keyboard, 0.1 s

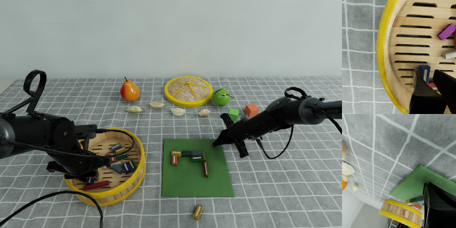R 153 488 380, -60 79 9, 31 34 -89, 0. L -221 468 255, 0 99 11, 100 -1 9, 26. Camera 507, 0 68 73, 100 0 0

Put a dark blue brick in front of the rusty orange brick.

L> x1
